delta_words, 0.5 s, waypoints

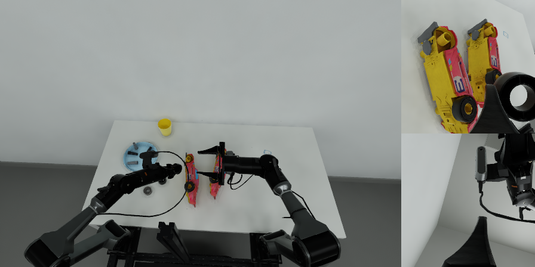R -2 656 335, -99 9 8, -5 34 -94, 62. L -111 776 371, 65 57 50, 74 -63 -23, 45. Camera 1023, -1 82 57, 100 1 0

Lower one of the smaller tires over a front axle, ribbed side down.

R left 11 down 1 away 7 tipaway 1 cw 1 open 1 L right 23 up 75 near 18 tipaway 4 cw 3 tipright 16 close 11
